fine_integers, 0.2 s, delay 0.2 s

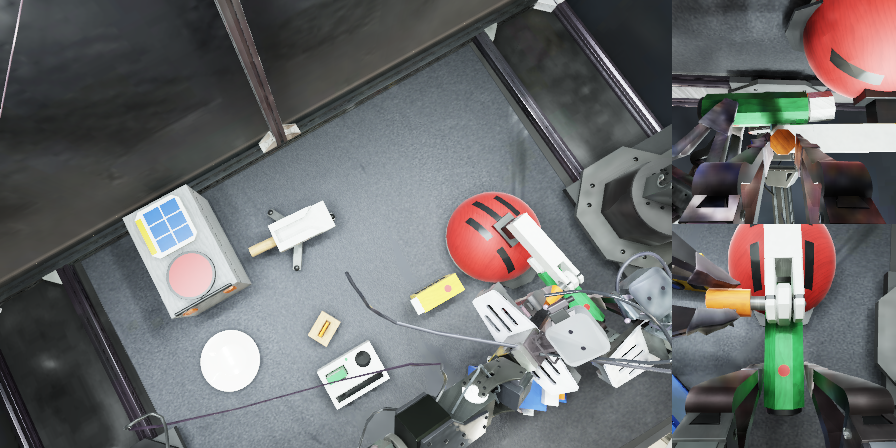R -65 -249 111, 50 5 -86, 11 -99 0, 31. L -20 -201 146, 11 -84 -54, 99 13 1, 16. Camera 131 52 753, 15 -8 -99, -51 -86 0
-6485,-24851,11117,-30013,-1651,-8146,3140,-1992,-20105,14628,14922,16910,-8151,1589

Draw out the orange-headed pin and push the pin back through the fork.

-6551,-24709,11122,-29983,-1654,-8117,0,-1274,-21533,13942,14847,17066,-8033,1182
